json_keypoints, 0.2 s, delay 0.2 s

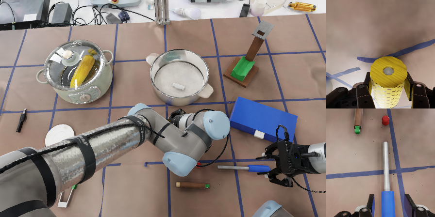R 280 -311 67, 4 50 -87, 100 -8 0, 45. L 446 14 28, 29 49 -82, -87 49 -1, 46. Camera 174 -15 800, 41 3 -91, -2 -100 -5
{"right": {"points": [275.3, -370.6, 171.0, 247.8, -308.2, 67.1, 312.2, -313.2, 67.2]}, "left": {"points": [411.4, -44.9, 126.8, 417.5, 30.5, 27.9, 475.0, -2.2, 28.6]}}

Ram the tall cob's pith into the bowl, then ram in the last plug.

{"right": {"points": [276.1, -370.6, 124.2, 250.6, -308.4, 20.3, 310.6, -312.8, 20.4]}, "left": {"points": [411.1, -44.3, 124.6, 434.2, 21.4, 26.0, 456.4, 8.8, 26.1]}}
